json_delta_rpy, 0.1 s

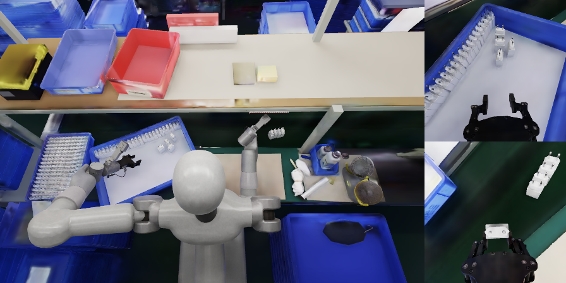R 538 -250 118, 59 -23 -77, -64 -72 -28, 36. L 345 416 154, 57 -41 -71, -58 -81 0, 42. Camera -155 -43 1313, 46 2 -89, 0 -100 -2

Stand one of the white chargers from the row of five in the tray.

{"right": {"position": {"x": -4.7, "y": 24.4, "z": 4.0}, "rotation": {"roll": -0.2, "pitch": 0.4, "yaw": 7.0}, "grip": 0.00}, "left": {"grip": 0.60}}
